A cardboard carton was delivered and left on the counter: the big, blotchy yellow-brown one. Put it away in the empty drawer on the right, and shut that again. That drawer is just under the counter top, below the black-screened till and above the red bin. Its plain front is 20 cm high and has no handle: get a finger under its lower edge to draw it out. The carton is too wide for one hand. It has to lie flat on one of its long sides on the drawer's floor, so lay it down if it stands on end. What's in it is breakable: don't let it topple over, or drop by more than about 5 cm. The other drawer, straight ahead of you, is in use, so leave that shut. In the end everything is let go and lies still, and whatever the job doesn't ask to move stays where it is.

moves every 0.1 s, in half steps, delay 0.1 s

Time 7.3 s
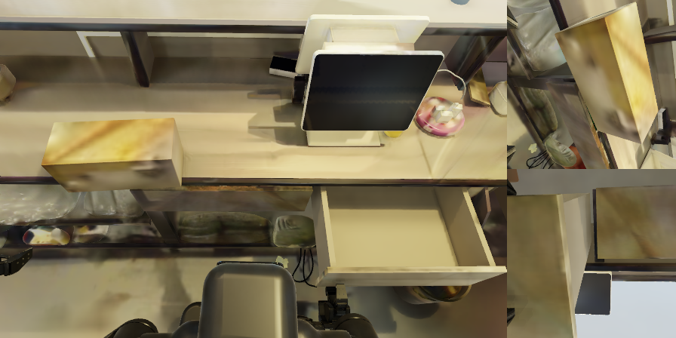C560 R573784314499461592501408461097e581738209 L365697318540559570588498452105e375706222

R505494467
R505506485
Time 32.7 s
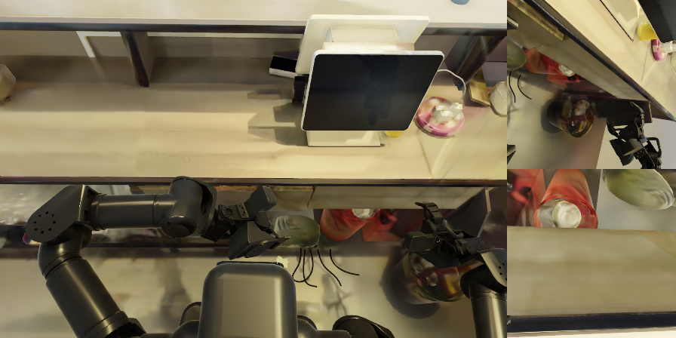C560 R634755357480566572499426568105e625706238 L524716337576558529535500407104e399677314

R499508494
R500506496
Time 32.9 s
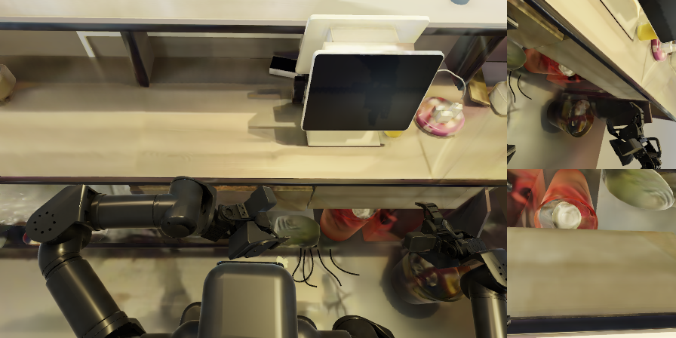C560 R634755356480567572499427568105e625706238 L524716337576558529535500407104e399677314

R500504498
hold
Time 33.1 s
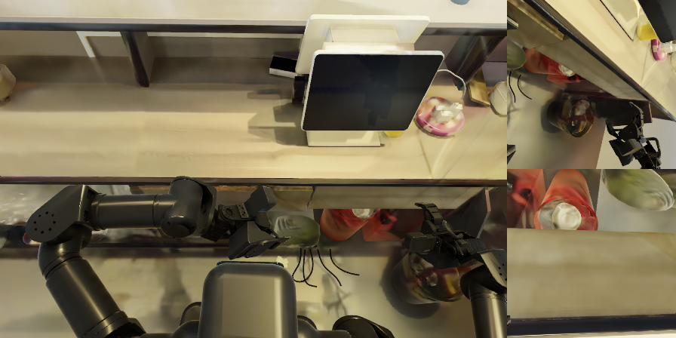C560 R634756356480567572499427568105e625706238 L524716337576558529535500407104e399677314

hold
hold
